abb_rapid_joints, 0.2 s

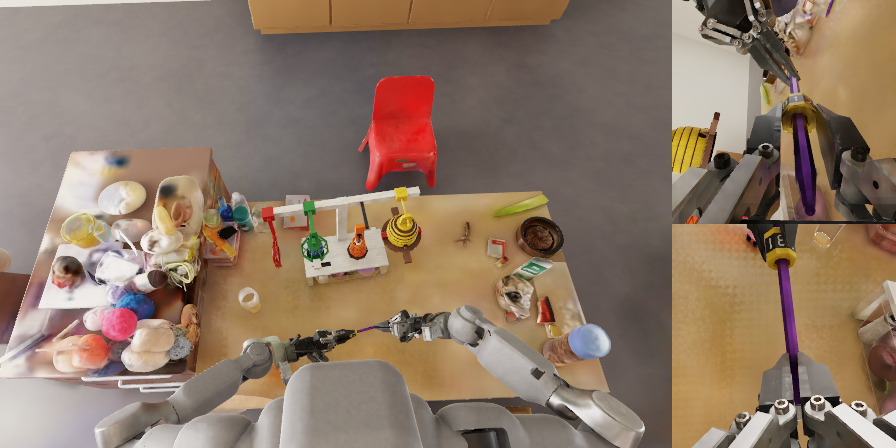R joints -63 22 -4 111 3 11 -36, 317 -120 187, 17 74 -65, 91 14 40, 7. L joints 51 -37 34 -104 48 -25 -11, 293 -37 205, 25 -94 -22, -38 11 -92, 22. Camera 32 10 1451, 46 -1 -89, -4 -100 -1
T_ROB_R: MoveAbsJ [-63.1,22.0,-3.9,110.8,2.9,11.3,-36.5], vmax, fine, tool0;
T_ROB_R: g_MoveTo 7.4;
T_ROB_L: MoveAbsJ [50.7,-36.7,33.6,-104.1,47.6,-25.3,-11.0], vmax, fine, tool0;
T_ROB_L: g_MoveTo 21.5;

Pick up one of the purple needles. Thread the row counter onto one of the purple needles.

T_ROB_R: g_MoveTo 0.0;
T_ROB_L: MoveAbsJ [50.1,-36.5,34.4,-104.2,47.4,-25.1,-11.2], vmax, fine, tool0;
T_ROB_L: g_MoveTo 0.0;
